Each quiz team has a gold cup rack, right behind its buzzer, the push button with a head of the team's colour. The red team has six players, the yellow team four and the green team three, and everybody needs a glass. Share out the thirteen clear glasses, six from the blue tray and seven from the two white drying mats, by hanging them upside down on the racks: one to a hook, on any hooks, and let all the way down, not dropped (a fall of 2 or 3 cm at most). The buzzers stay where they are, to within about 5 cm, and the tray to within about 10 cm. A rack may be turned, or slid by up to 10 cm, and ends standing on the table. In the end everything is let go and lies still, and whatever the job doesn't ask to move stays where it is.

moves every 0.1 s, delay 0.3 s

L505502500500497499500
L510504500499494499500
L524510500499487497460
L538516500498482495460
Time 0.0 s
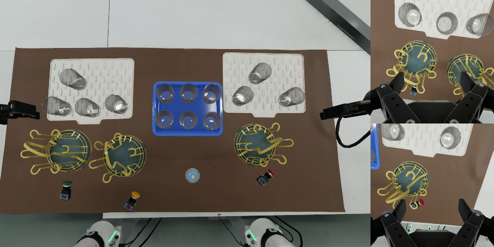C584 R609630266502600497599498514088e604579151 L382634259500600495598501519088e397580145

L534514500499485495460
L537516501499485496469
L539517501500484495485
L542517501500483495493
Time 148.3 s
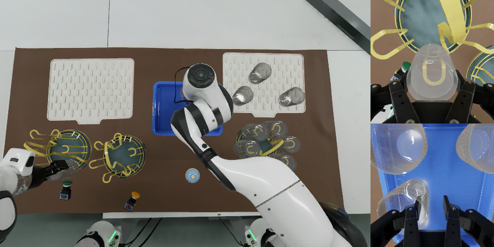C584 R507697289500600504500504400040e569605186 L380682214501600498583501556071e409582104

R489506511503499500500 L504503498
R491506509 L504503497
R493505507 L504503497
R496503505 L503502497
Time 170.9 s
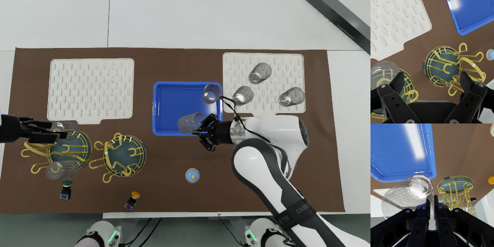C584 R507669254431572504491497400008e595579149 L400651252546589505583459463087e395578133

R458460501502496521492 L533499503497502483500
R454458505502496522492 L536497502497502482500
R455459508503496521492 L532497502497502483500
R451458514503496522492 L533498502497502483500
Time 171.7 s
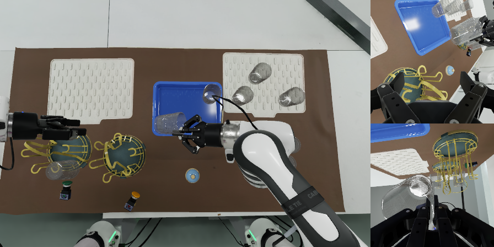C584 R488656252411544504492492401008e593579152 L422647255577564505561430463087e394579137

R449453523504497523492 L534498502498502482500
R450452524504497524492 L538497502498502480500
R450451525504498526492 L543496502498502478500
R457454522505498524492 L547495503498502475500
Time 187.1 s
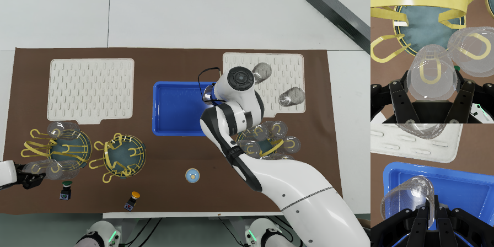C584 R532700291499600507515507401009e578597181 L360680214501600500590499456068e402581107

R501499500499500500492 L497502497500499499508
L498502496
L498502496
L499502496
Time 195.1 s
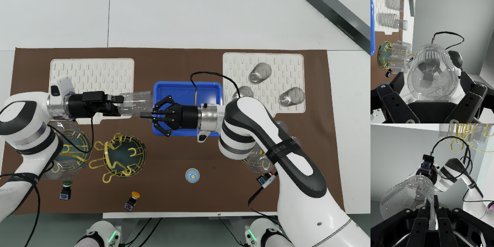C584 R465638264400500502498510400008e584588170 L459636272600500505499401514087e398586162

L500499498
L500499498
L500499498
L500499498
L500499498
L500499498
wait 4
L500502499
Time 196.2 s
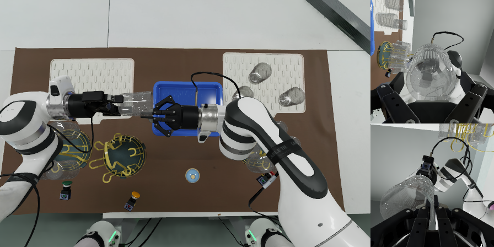C584 R465638264400500502498510400008e585587170 L459636272600499505499401514087e398586162

L500502499
L500502499499499500460
L500502499499499500460
L500501499500499500460
L500500500500499500460
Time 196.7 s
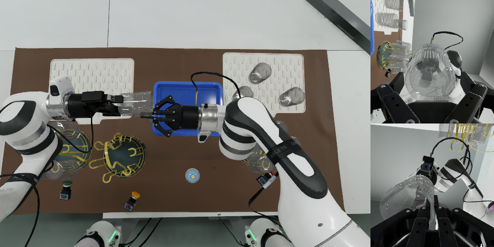C584 R465638264400500502498510400008e585587170 L459636272600499505499401514087e398585162

L500499500500499500460
L500499500500500500460
R499501500500500500532 L500499500500500500460
R500501500500500500532
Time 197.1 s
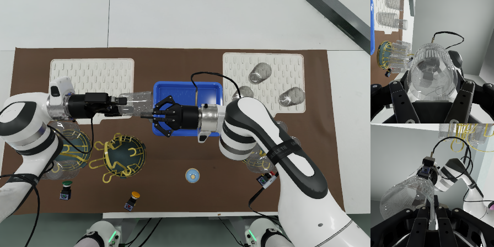C584 R465638264400500502498510400008e585587170 L459636272600499505499401514068e398585161

R503501500500500500532 L498499500
R506501500500500500522 L496499501
R513502500500500500510 L492498501
R520503500 L488497501
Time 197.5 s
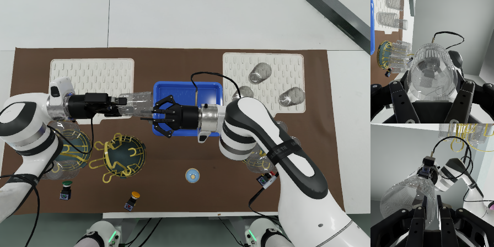C584 R465637264400500502498510400018e585587170 L459636272600499505499401514068e398585161

R529506499500499497500 L485498496500499503490
R537509499501498494500 L483498490499499506490
R544515499502496488500 L483500479497498512490
R548519499502495483500 L484502469495497517490
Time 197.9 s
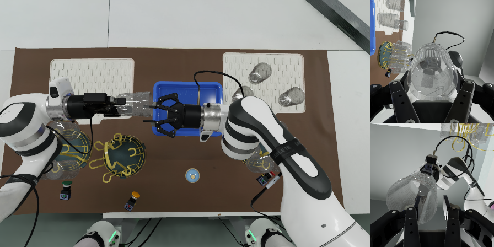C584 R467637265400499503497510401040e585587169 L458637272600499506499401515068e397585161

R541517498501495484500 L487500468495497516490
R541519499500496483500 L489500462495496517490
R541523499500495482500 L492502459495496518490
R541525500500496482500 L494504459495496518490
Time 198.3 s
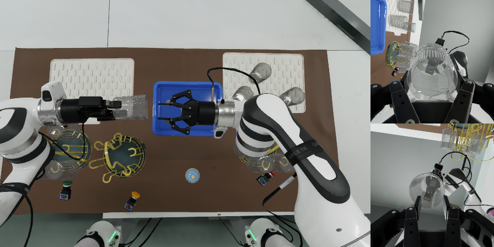C584 R479640268400509502499515401040e589585167 L453638268599509509507402519068e397583154

R543527503500496481500 L497504457495496519490
R544528505501496480500 L497504455494496520490
R540526505501496481500 L497504459495496518490
R540525507501496481500 L497502461495496518490
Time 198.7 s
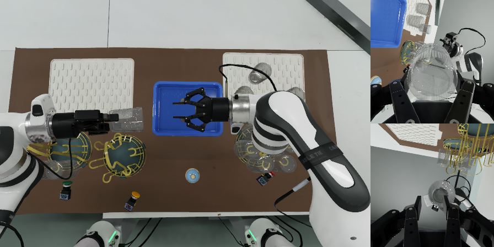C584 R491644270403525500505518402040e591584165 L451638258596525513521406526068e397579138

R540525509501496480500 L495503462495496519490
R537523510501497481500 L494502466495496518490
R539523512501497480500 L494501468495495519490
R541524513501497479500 L493501469495495520490
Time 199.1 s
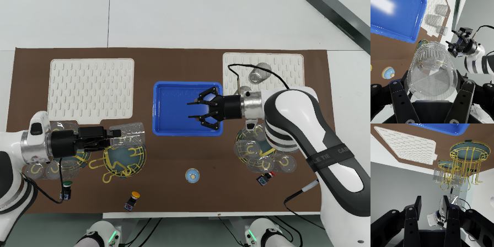C584 R503651271409542498511520403040e593583165 L452640246589542515536413534068e398578121

R539523513501498480500 L492501472496495518490
R540524515501498480500 L492500474496495519490
R542526516502498479500 L491500475496495520490
R539525516502498481500 L491500478496495519490
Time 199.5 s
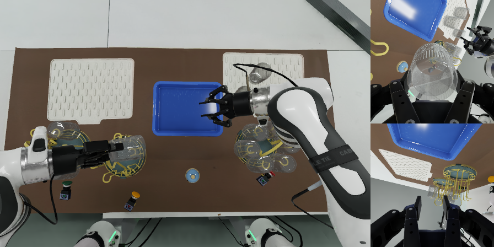C584 R515657274418558497518521404040e594583165 L452642236580558516548423542068e400580108

R540526518502498480500 L492499480496495519490
R542528519502498479500 L492499481495495520490
R540527520502499480500 L492498483495495518490
R541528521502499480500 L492497484495495519490
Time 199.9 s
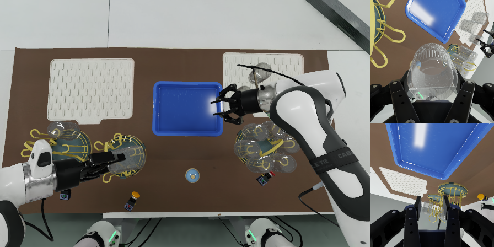C584 R526662276430571497525521405040e595583165 L452643228568572516558435549068e403584099

R542530522502499479500 L491496484494496520490
R540529522502499480500 L491494486494496519490
R540529523502499479500 L492491488494496519490
R542530524503498478500 L492489490493496520490
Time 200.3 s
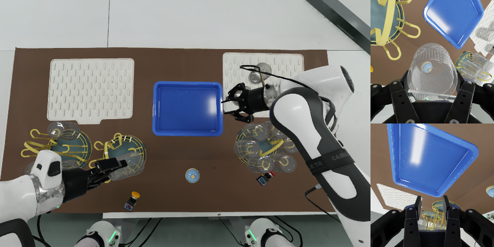C584 R538668278443582498531519407040e596583166 L451645223553583515564448556068e407586093

R539528523503498480500 L493488492494496518490
R539527523503499479500 L493487494494496519490
R537526522503499480500 L492487495494496519490
R534524521503499480500 L492487496494496518490
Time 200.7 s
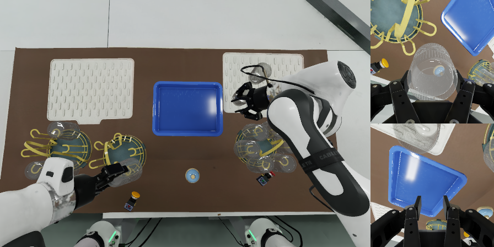C584 R549674282459591500537517409040e595584167 L451647218537592512569464563068e410588091

R524519519502499485500 L493487499495498514490
R521517518502500486500 L493487501495498513490
R519516517502500486500 L493488503495498512490
R519515517502500486500 L494488504495498511490
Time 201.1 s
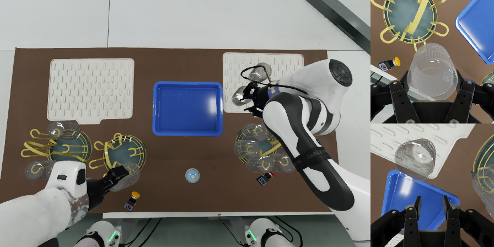C584 R560679285474597502542513410040e595585169 L450647215522597508570478568068e414588091

R516514516502500488500 L495487505495499510490
R515513516502500489500 L495487506495500509490
R513512516502501490500 L495487506495500508490
R513512515502501490500 L496487506495500508490
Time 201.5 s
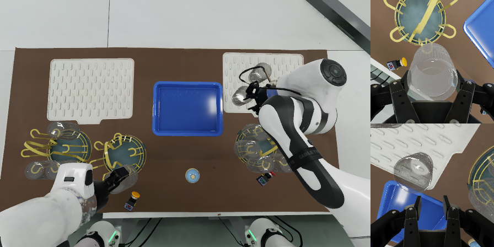C584 R564682286483599503544511411040e594585170 L450647213513599506569487571068e416589092

R513512515502501490500 L496487506496500508490
R513512515502500489500 L496487506496500508490
R510511514502501491500 L496487507496500507490
R507510513502501493500 L495487507497500505490
